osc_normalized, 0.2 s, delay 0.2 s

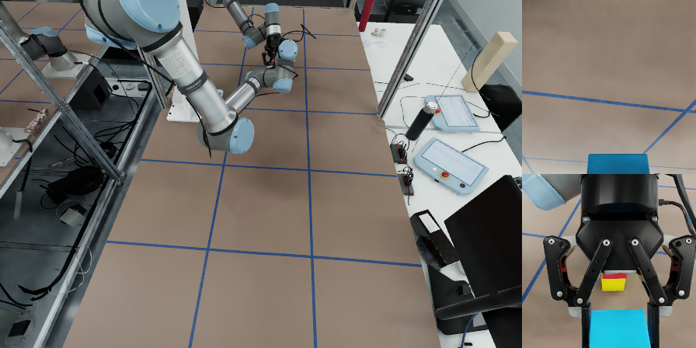R 429 80 181, -12 63 -76, 98 19 0, 51. L 426 105 167, 15 -75 -64, 98 19 0, 61. Camera 431 -1132 1012, -4 57 -82, 100 7 -1

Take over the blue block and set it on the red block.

[0.006, -0.002, -0.005, -0.003, -0.003, -0.005, 0.76, -0.001, -0.003, 0.002, 0.009, -0.010, -0.004, 0.76]
